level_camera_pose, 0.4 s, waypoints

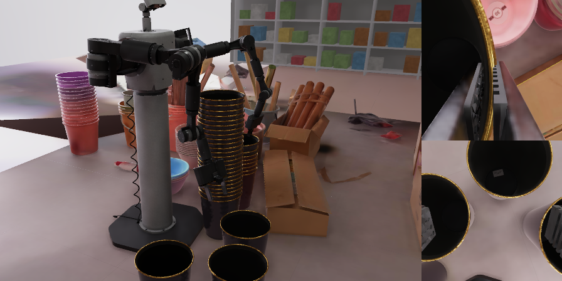R 29 763 1413, 28 90 -32, -74 0 -67, 80. L 253 791 2291, -26 95 18, 59 0 81, 7. Camera 1252, 0 34 94, 100 0 0
R507691603528590468426500433080 L563698823474595518559500581007

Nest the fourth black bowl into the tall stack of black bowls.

R507691603528591468426500433080 L566663827468594513560509580000
